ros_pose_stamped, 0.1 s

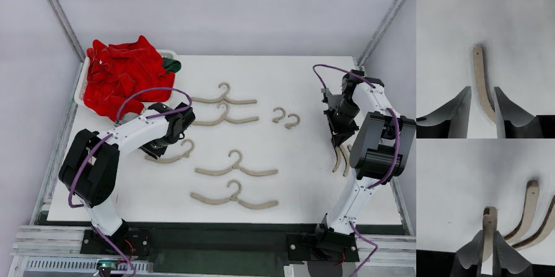R 332 -389 55, -2 0 -100, 17 -99 -1, 11. L 282 224 76, 23 59 -77, 95 -31 4, 26. Camera -156 15 947, 48 2 -87, 3 -100 -1
right_pose: {position: {x: 0.3318, y: -0.3894, z: 0.0549}, orientation: {x: -0.996, y: -0.085, z: 0.010, w: 0.003}}
right_gripper: {position: 0.0109}
left_pose: {position: {x: 0.2816, y: 0.2243, z: 0.0758}, orientation: {x: -0.759, y: -0.556, z: -0.284, w: 0.182}}
left_gripper: {position: 0.0256}

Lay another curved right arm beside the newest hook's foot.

right_pose: {position: {x: 0.3260, y: -0.3378, z: 0.0691}, orientation: {x: -1.000, y: 0.012, z: 0.001, w: 0.001}}
right_gripper: {position: 0.0000}
left_pose: {position: {x: 0.2841, y: 0.2639, z: 0.0764}, orientation: {x: -0.826, y: -0.447, z: -0.303, w: 0.161}}
left_gripper: {position: 0.0242}
